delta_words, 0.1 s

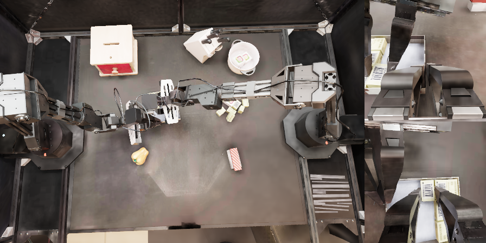R -99 887 255, -59 81 7, -16 -20 97, 19. L -88 890 196, 90 42 14, 15 -1 -99, 1. Camera 917, 0 98 22, 100 0 0

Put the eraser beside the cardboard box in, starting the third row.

R left 2 up 1 away 2 tipaway 0 close 14 L right 0 tipaway 0 close 1
